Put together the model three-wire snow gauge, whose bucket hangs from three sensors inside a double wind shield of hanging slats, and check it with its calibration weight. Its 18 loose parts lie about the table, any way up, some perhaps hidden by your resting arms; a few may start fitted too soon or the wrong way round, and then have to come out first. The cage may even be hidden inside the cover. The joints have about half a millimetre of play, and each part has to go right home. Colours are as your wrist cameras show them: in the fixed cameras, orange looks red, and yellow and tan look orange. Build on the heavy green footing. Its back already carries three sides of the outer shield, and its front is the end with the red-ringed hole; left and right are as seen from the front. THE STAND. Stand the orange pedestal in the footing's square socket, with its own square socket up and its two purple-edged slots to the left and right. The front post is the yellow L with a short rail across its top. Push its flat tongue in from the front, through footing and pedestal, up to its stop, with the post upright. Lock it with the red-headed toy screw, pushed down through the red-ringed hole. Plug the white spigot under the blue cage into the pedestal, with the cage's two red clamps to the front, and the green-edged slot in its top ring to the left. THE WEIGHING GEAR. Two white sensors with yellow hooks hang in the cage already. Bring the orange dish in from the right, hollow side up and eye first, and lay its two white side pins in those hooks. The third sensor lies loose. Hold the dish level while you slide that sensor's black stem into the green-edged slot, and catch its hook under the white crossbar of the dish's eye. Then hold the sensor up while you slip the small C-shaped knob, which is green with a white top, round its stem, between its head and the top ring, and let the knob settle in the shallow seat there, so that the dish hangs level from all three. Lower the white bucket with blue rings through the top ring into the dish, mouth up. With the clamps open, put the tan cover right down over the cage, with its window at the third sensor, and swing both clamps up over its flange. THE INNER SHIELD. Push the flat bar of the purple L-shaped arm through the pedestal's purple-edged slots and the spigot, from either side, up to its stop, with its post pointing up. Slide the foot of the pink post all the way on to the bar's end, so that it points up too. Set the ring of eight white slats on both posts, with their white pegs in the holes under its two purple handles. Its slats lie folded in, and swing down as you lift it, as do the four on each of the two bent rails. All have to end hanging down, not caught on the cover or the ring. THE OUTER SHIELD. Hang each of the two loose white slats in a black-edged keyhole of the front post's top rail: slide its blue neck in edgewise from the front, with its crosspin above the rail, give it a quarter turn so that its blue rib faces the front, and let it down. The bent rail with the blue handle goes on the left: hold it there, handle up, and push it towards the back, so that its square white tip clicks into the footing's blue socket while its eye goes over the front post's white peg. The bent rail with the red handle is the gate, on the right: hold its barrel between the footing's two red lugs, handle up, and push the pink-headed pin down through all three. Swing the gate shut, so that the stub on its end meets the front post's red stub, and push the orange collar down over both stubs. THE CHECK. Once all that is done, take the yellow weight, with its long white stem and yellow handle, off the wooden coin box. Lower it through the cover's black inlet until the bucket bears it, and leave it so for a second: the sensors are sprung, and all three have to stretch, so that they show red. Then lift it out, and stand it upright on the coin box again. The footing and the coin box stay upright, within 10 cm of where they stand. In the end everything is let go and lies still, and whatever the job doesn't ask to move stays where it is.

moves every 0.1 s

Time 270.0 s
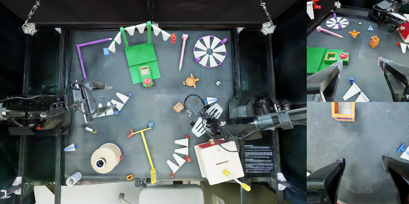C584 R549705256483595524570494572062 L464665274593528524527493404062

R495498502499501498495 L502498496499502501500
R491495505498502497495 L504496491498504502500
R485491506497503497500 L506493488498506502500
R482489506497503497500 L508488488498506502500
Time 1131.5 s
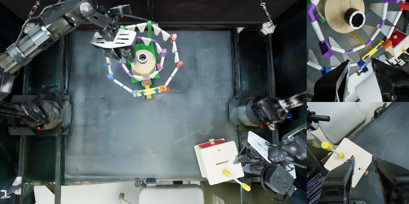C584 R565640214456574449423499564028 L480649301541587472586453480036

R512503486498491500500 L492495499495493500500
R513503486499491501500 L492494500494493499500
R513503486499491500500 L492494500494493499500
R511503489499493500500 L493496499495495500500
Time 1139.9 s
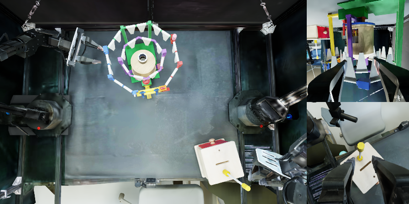C584 R577640203470570436409499542028 L447681316590538481520501598046

L500507494496500499500
L500507495496500500500
L500505495497499499500
L500504495497499499500
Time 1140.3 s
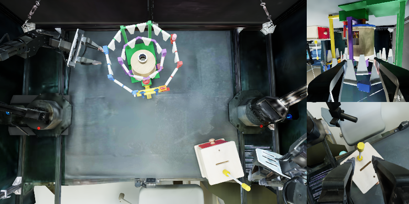C584 R577640203470570436409499542028 L447682316590538481520501598046

L500503495497500499500
L500502496497500499500
L500502496497500499500
L500502496497500499500
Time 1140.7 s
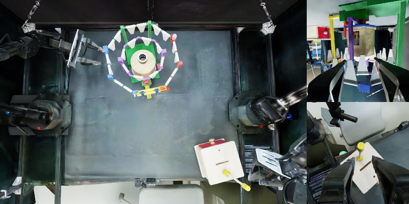C584 R577640203470570436409499542028 L447682316591538481520502598046

L500502496
L500501498
hold
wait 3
R499503496500501500500
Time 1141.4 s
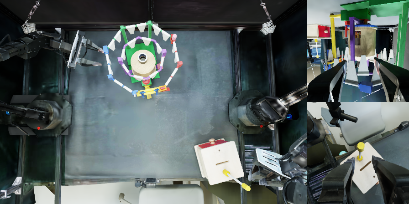C584 R577640203469570436409499542028 L447683315591537481520503598046

R498507493501503500500
R498509491
R500510490501501500500
R499510491500502499500
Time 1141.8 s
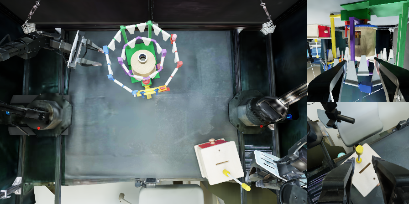C584 R576642201466570437411498546028 L447683315591537481520503598046

R500509492
R499508493500501500500
R500506494
R500506494
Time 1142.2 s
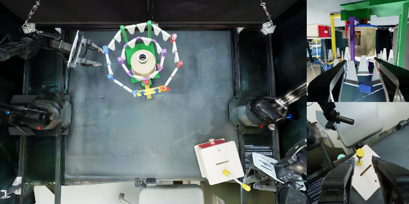C584 R575644199465570438412498548028 L447683315591537481520503598046

R500506494
R500506495
R501506495
R501505495501500499500
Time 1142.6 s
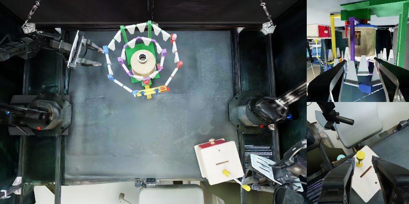C584 R574646198465570438412498548028 L447683315591537481520503598046

R501505495
R501504496
R501503495
R500504495
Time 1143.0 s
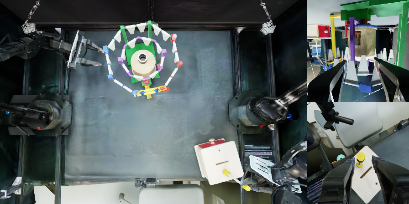C584 R574647197465571439412498548028 L447683315591537481520503598046

R501505495
R501505496
R501504495
R500505496
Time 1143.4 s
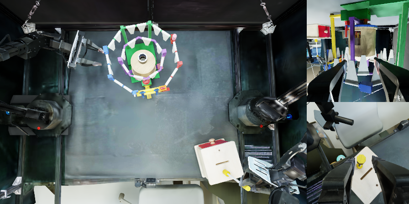C584 R573648196465571439412498548028 L447683315591537481520503598046

R501505496
R502504497
R502502497
R502502498
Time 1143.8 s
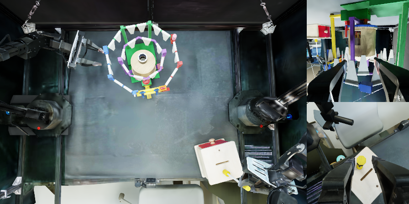C584 R573649195465571439412498548028 L447683315591537481520503598046

R502501498
R502501498
hold
hold
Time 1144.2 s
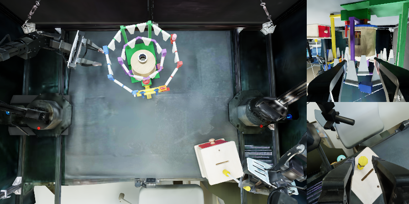C584 R574649195465571439412498548028 L447683315591537481520503598046

hold
hold
R500500500499500500472
R500500500499500500472
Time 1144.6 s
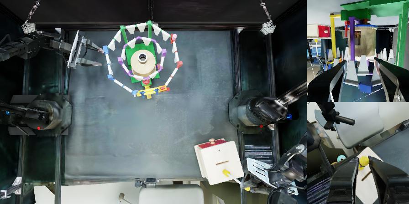C584 R574649194466571438412499548015 L447683315591537481520503598046

R500500500500500500486
R500500501500500500486
R500500501500500500486
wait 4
R499485500
R499470501
